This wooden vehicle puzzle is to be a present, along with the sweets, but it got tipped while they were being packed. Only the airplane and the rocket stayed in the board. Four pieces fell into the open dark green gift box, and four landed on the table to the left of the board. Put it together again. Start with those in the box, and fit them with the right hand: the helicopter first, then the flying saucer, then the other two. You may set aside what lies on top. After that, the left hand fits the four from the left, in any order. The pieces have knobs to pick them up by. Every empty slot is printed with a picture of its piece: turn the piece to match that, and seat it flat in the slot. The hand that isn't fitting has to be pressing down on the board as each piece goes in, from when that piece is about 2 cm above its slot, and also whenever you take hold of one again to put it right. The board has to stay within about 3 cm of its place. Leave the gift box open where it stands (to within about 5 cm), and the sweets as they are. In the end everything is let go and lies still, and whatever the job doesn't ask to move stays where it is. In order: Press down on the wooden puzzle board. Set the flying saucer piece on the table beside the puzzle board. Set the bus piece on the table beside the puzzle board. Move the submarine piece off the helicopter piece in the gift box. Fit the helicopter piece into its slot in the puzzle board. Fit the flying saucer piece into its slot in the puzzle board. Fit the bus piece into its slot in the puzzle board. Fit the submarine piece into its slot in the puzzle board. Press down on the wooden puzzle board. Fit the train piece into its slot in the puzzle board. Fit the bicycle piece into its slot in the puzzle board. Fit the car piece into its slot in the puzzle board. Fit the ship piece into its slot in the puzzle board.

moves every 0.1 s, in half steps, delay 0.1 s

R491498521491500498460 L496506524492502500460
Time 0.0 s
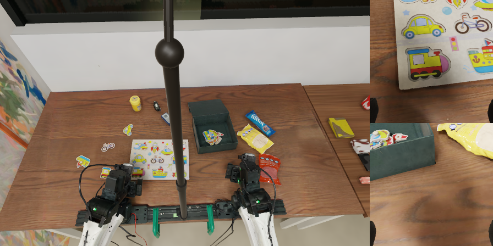C555 R560721347508563577599504487092 L440726333512573567599496486091

R482496542481500497460 L492514548482506503460
R477494560472500495469 L492524564472514503460
R479478568474504495488 L505530565468528502460
R478458574481504497494 L505524565471526501460
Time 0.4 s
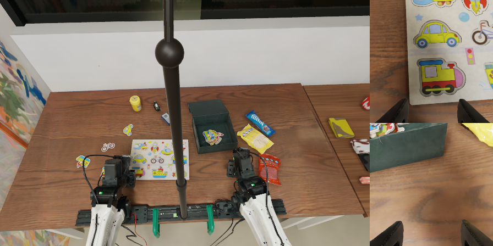C555 R556725353507575566599500489044 L437729342508580559600497491031

R475456579482502496500 L501512572475524500479
R473458584482502496500 L495494588482520501500
R469458585482500496500 L490490596484518500500
R464458590481500499500 L487498592484516500500
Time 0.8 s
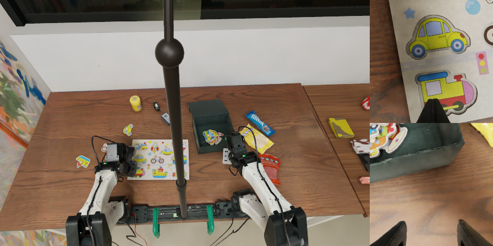C555 R553723363511586550599494489041 L436736352513591539598494482000

R462460591479498499500 L485506591484516500500
R462464584484498500500 L485506583486514502500
R459468586482496501500 L489510561496510501500
R457468588478496502500 L492514539504506501500
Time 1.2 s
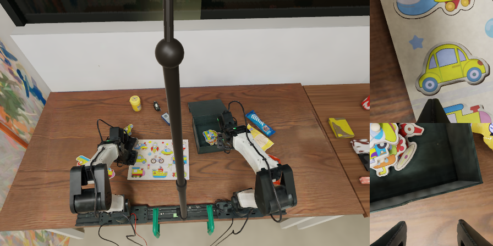C555 R549721375514593534599489491041 L434741362515596523597491477000

R457470588480496503500 L495514526506502500500
R455472588480496503500 L496508516
R457472586478496502500 L498506507
R457476588482496503500 L497502505
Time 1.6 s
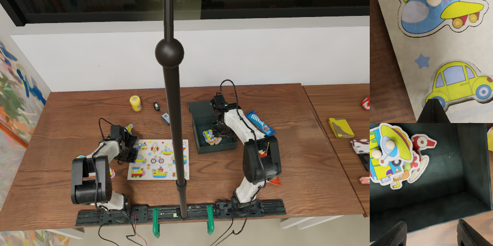C555 R544718386515598516599486494041 L434742365514596525597492475000

R458486577482496503500 L497502505
R461492564484496502500 L497502505
R464498557486496504500 L497502503
R468500550488496503500 L499500502
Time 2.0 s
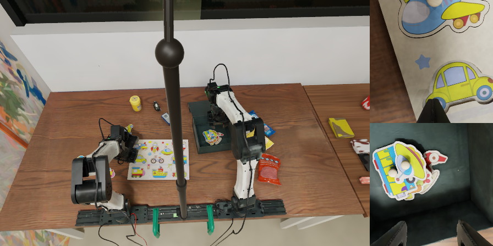C555 R540718396516599501599485496041 L434743366514596525597492476000

R473498538495496503500 L499500504
R478504527501496504500
R484506517503496503500
R485510512503496503500
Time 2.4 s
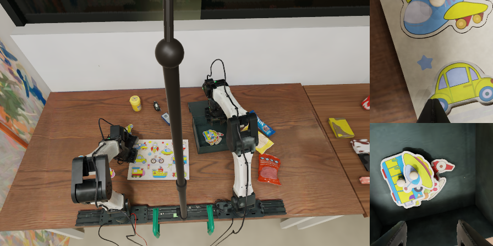C555 R538719400515599496599485497041 L433743366514596524597492475000

R486514510
R486520508
R488524503
R490522501
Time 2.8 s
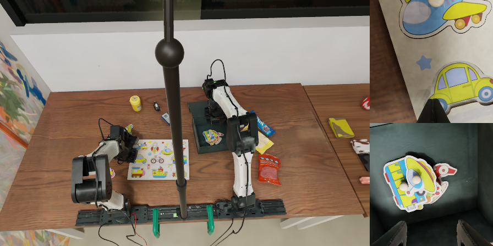C555 R537720401514599497599486497041 L433743366515596525597491475000

R490516501
R488512503
R488510503
R488510503
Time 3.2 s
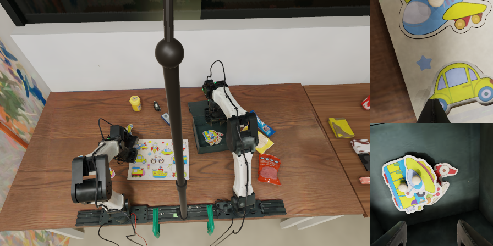C555 R537721401514599497599486497041 L433743366515596525597491475000

R488510503
R490508503
R494506502
hold
hold
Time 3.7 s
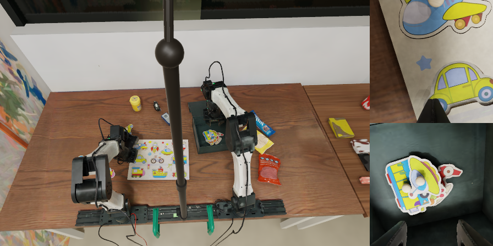C555 R536722401514599496599486498041 L433743366515596525597491475000

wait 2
R499504502503506497500 L497510505502502499500
R499510502509516495500 L494522508504504501500
R498530501510528491500 L497526497498504501500
R503542495511540487500 L500528477492504500500
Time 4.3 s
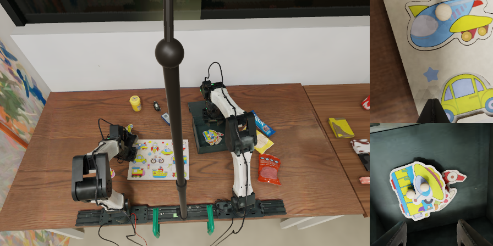C555 R535724403513599499599487496041 L432744369514595528596493475000

R508542498514548484500 L503526466487504499500
R512544499516552481500 L502526462485502500500
R514544498514548484500 L503524466487502499500
R516542498512540484500 L504522468489500499500
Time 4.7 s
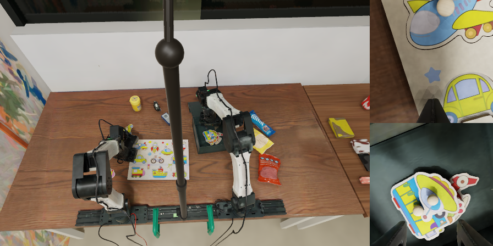C555 R533732403518598503596484477041 L432746368515595526596493474000

R515534496509534485500 L502518470490500501500
R516526498509528487500 L503516472492500500500
R514518498508522490500 L503516472492500500500
R516516498506516490500 L503516472492500500500
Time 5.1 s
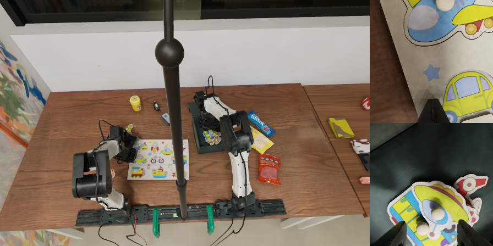C555 R533737403522598504591482463041 L432746368515596525596492473000

R516516498504510491500 L503516472492500500500
R514518498502506491500 L503516474492500500500
R514514496500506492500 L502514477492500500500
R514512496500506492500 L502514477492500500500
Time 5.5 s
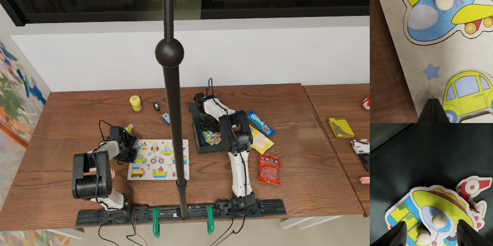C555 R533740403522597505589481459041 L432746367515595526596493473000

R514512496502504491500 L502514477492500500500
R514508498502504493500 L503514479492500500500
R514506496500504492500 L503514479492500500500
R514502498500504492500 L503514479492500500500
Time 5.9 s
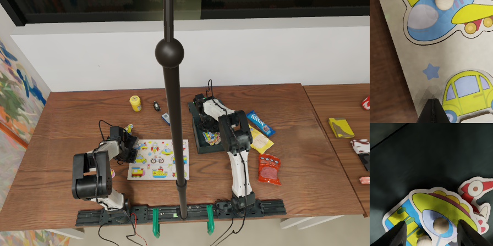C555 R533741403523597505589481459041 L432746367515595526596492473000

R512502499502504493500 L501514479492500500500
R512498499502504493500 L501514479492500500500
R512498499502504493500 L501514479492500500500
R510496499502504493500 L501514479492500500500
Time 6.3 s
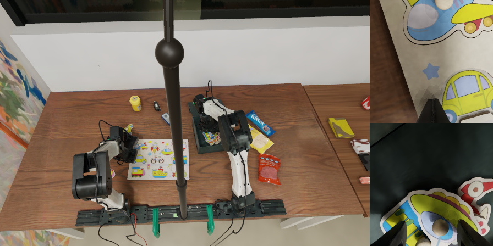C555 R534742403524597504589480459041 L432746367515595526596492473000

R508498498 L503514479492500500500
R506498498 L501514479492500500500
R503498497 L501514479492500500500
L501514479492500500500
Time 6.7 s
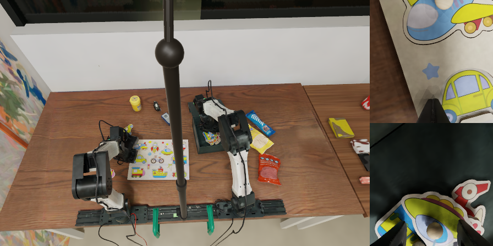C555 R535742403526596505588478457041 L432746367515595526596492473000

L501514479492500500500
L501514479492500500500
L501514479492500500500
L501514479492500500500
L501514479492500500500
L501514479492500500500
L501514479492500500500
L501514479492500500500
R498498501501500502460 L501514479492500500500
R498498501501500502460 L501514479492500500500
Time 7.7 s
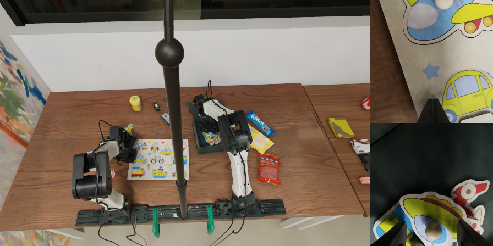C555 R535742403527596505588478457029 L432746367515595526596492473000

R498498501501500502484 L501514479492500500500
R498496501501500502489 L501514479492500500500
R498498501501500502489 L501514479492500500500
R498496501501500502489 L501514479492500500500
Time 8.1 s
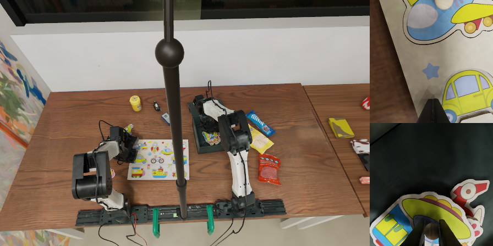C555 R535742402527596505588478457012 L432746367515595526596492473000

R496470509505500503490 L501514479492500500500
R493444519510500506490 L501514479492500500500
R500426525508488508490 L501514479492500500500
R505414534507478513490 L501514479492500500500
R504414532504466515490 L501514479492500500500
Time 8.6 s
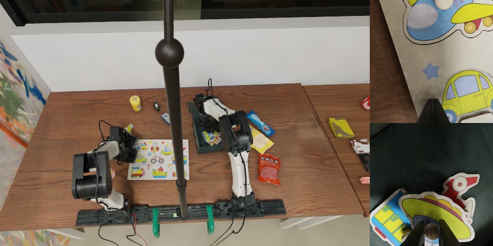C555 R535738402526596504589478460012 L432746367515595526596492473000

R503420526502458516490 L501514479492500500500
R499430519500454516490 L501514479492500500500
R493432514498450517490 L501514479492500500500
R491446498496450518490 L501514479492500500500
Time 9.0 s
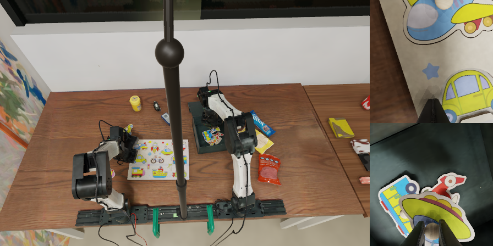C555 R536728402520598504596482478012 L432746367515595526596492473000

R492456486496448518490 L501514479492500500500
R481464474496446518490 L501514479492500500500
R473472460496444516490 L501514479492500500500
R471482452494444516490 L501514479492500500500
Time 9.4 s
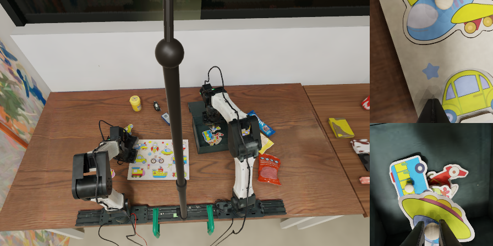C555 R534722398512599505599488502012 L432746367515595526596492473000

R472488448496446518490 L501514479492500500500
R470488448499446519490 L501514479492500500500
R469488446499446519490 L501514479492500500500
R468486449501446518490 L501514479492500500500
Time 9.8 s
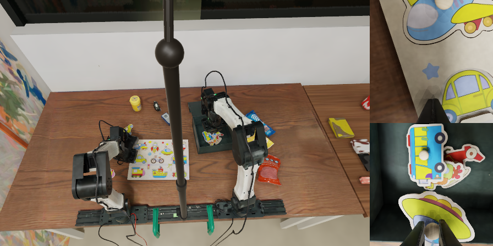C555 R532721389505600503596494527012 L432746367515595526596492473000

R468488449501446518490 L501514479492500500500
R468490449503446518490 L501514479492500500500
R468490449503446520490 L501514479492500500500
R467490447503446520490 L501514479492500500500
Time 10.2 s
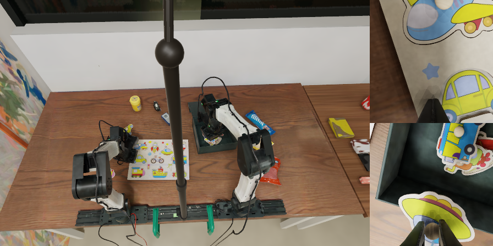C555 R529720379497600503587501550012 L432746367515595526596492473000

R467490447505446519490 L501514479492500500500
R467490447505448519490 L501514479492500500500
R467490447506448521490 L501514479492500500500
R469496452508448521490 L501514479492500500500
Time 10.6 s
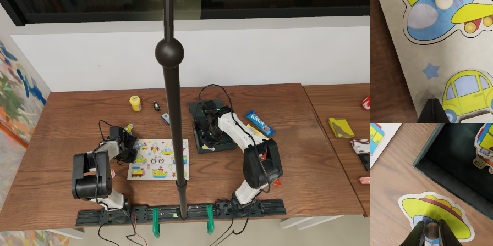C555 R526718369490599502571506570012 L432746367515595526596492473000

R470502456508448521490 L501514481492500500500
R474512464507448519490 L501514479492500500500
R476520471507448519490 L501514479492500500500
R483530482510450520490 L501514479492500500500
